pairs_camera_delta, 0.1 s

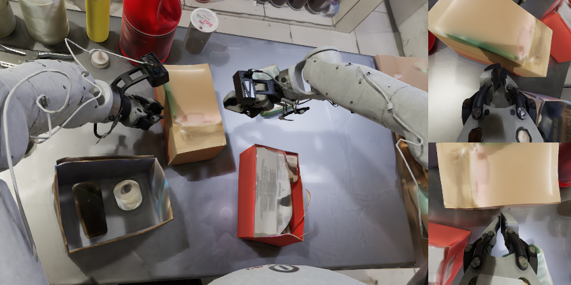R 32 -88 900, -86 25 44, -14 -95 27, 0. L -132 -59 840, 51 9 86, 57 71 -41, 0. Camera 857, 29 -33 -90

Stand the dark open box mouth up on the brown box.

R: position x=+31 y=+1 z=-23 rotation rx=+0.1 ry=+0.3 rz=+0.0 | L: position x=-9 y=-1 z=-39 rotation rx=-1.0 ry=-1.8 rz=+2.7 grip=+15
